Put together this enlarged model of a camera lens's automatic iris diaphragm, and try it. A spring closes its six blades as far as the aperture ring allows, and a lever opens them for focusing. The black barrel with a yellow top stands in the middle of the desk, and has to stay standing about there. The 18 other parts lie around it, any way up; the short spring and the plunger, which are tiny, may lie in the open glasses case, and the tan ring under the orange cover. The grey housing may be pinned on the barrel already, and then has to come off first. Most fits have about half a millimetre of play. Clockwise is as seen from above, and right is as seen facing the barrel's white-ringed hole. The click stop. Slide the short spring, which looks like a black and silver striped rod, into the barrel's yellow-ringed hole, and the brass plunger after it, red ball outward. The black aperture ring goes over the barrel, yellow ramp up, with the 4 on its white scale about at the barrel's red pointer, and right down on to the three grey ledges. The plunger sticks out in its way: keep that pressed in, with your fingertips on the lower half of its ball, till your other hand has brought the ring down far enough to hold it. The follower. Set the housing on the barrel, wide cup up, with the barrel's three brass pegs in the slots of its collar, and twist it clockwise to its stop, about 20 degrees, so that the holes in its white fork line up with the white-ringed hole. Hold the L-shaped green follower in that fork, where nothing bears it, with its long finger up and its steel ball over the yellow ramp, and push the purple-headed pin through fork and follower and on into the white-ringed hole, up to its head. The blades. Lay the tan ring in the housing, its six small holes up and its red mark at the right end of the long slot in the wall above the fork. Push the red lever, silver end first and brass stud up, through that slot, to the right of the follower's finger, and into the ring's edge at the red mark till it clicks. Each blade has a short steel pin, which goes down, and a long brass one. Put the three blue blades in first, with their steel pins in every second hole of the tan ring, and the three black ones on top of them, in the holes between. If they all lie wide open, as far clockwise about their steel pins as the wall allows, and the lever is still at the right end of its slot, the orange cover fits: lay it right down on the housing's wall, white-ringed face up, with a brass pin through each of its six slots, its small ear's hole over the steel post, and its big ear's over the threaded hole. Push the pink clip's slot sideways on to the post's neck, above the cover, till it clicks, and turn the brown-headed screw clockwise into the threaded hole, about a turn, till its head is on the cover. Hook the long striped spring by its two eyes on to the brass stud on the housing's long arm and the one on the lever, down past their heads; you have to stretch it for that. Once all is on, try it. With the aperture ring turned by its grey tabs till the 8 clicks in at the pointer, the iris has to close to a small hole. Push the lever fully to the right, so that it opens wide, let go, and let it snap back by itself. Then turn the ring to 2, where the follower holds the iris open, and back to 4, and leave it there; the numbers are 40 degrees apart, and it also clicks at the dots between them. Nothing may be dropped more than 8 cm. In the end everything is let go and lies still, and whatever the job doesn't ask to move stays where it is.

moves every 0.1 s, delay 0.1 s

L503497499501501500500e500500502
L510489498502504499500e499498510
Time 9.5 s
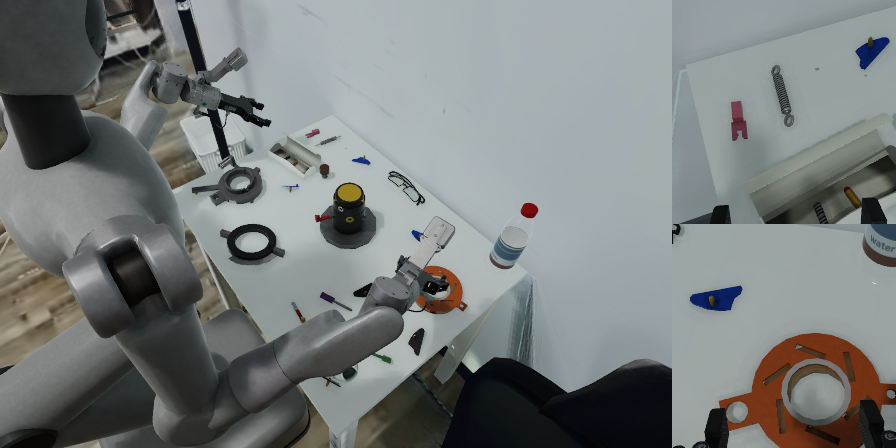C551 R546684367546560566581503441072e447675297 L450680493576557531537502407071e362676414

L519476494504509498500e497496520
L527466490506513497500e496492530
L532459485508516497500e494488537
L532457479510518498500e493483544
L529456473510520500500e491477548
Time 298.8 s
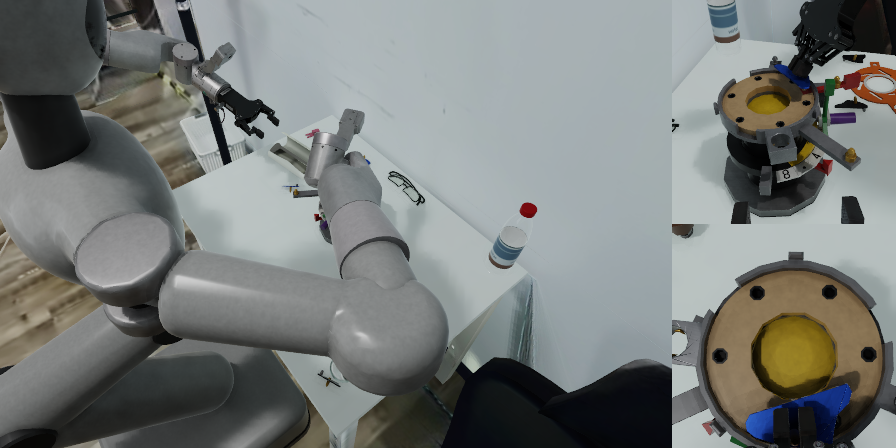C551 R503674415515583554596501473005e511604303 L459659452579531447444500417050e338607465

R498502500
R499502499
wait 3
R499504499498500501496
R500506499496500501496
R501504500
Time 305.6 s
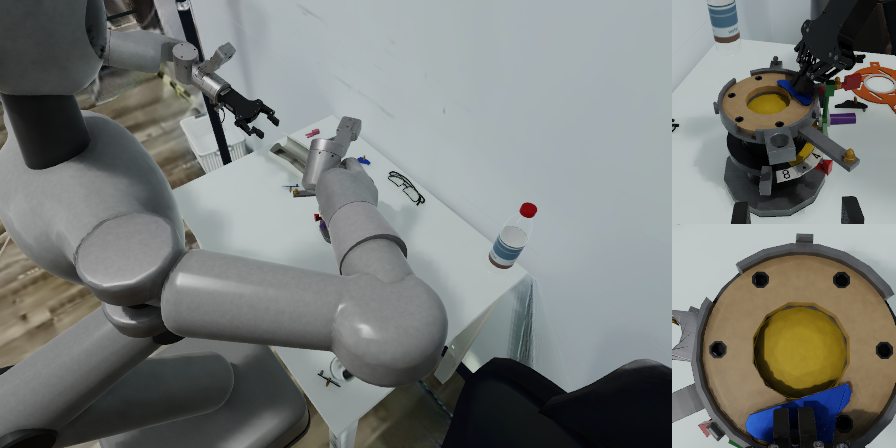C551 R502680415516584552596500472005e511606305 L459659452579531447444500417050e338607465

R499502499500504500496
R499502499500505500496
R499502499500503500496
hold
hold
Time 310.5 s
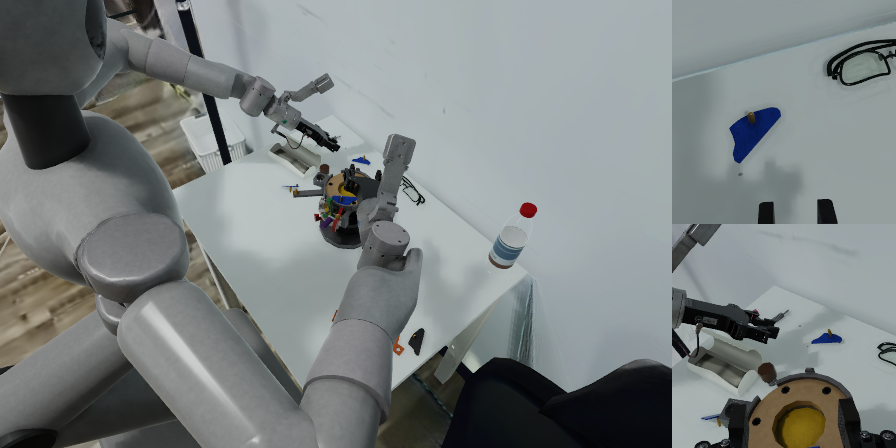C551 R513647401495526596597525498049e492606264 L501697479573567511531481407023e380620471

R512502476502494493500 L519512508499491504500
R508501470503489491500 L522518514498487507500
R511502476502494494500 L520512506498492504500
R509506478500494494500 L518511507499492504500
R503508475499491493500 L517515511499490505500
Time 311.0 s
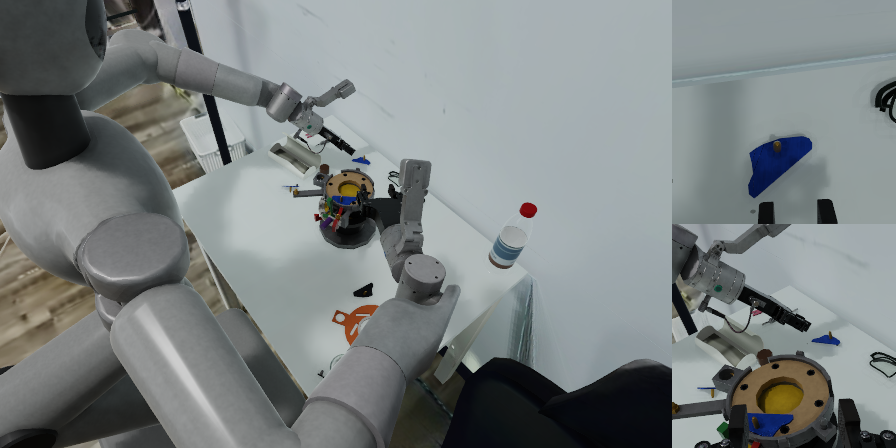C551 R517647389483522596598513514049e488606260 L510705485564574521549482415023e395624467

R508508475498493493500 L520512506498492504500
R505504486499496496500 L511507504499495503500
R505503490499497497500 L505501501
R503504489499495496500
R504504489499496496500
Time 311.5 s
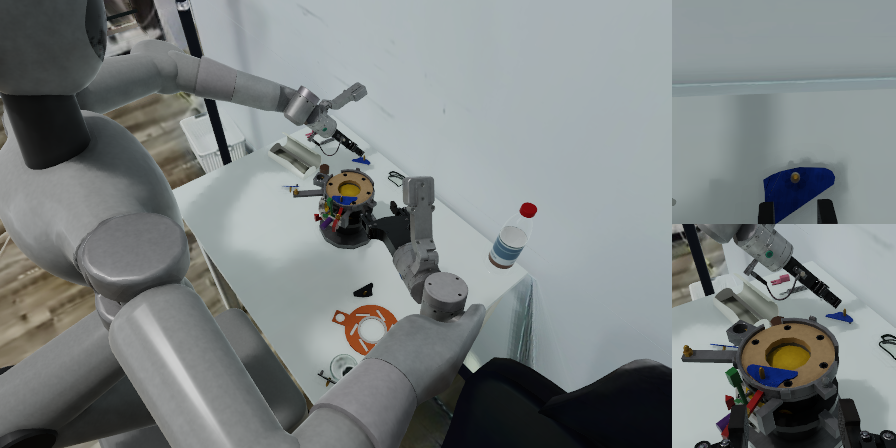C551 R519650380474527593597505525049e488605260 L516709487557578526558484420023e405627462

R503503492499497497500
R503502493499497498500
R503502494499497498500
R502502495500498498500
R502501496500498498500
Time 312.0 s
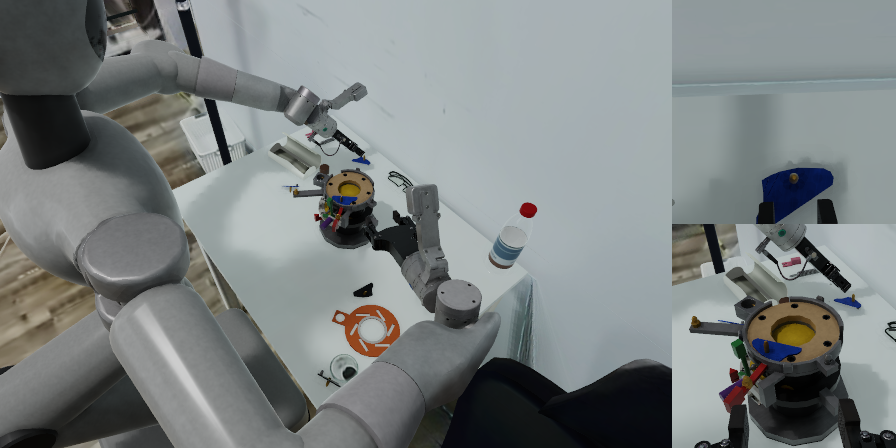C551 R520652375470530591595503531049e488606260 L516709487557578526558484420023e405627462

R502502495499497498500
R501501496
hold
hold
hold
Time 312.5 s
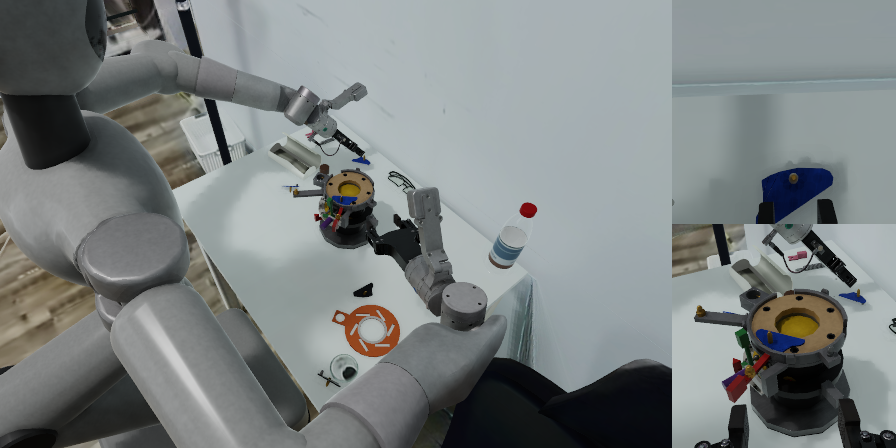C551 R520653374468531590594502533050e489606261 L516709487557578526558484420023e406627461

hold
L506507503500500499495
L510512505500500499495
L508512503
L506510503
L505510503
L504509502
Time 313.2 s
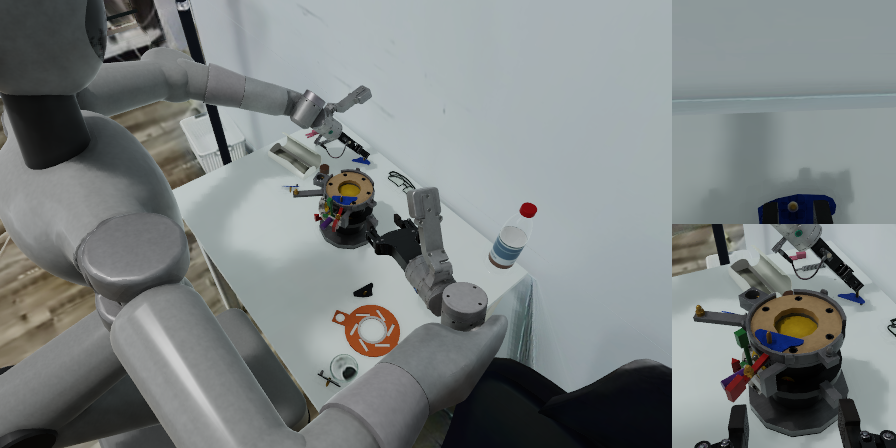C551 R520653374468531590594501533049e488606261 L520713489558577525558482420019e411629457

L503508502
L502506502
L501506501500500500493
L502506501500500500493
L502507502500501501495
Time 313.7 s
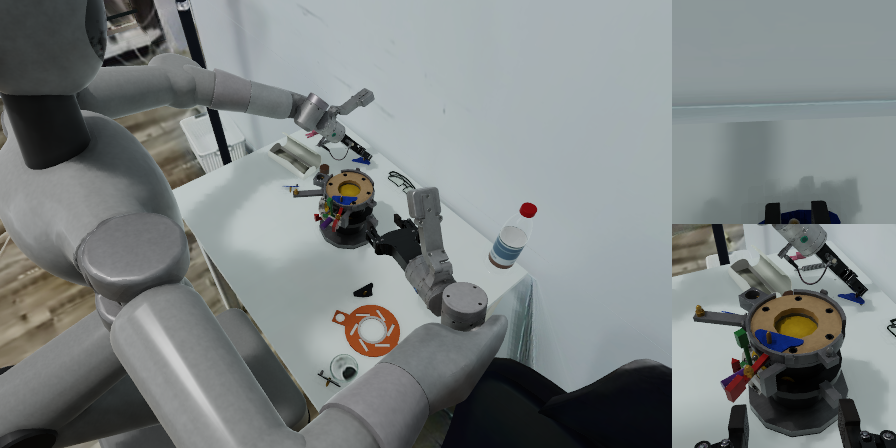C551 R520653374468531590594501533049e488606261 L522715490558577525558482421015e414631454

L501504501
L500503501
L500503501
L500503500
L499502500
